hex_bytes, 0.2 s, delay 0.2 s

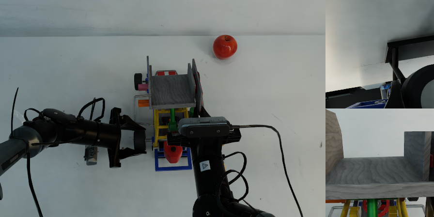R 77 487 303, -6 14 99, 100 0 6, 4. L -58 618 290, 79 60 15, -5 -17 98, 54. Camera 684, 0 85 53, 100 0 0

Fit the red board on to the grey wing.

802801809800800800FFF7F68027F8800800800DD7
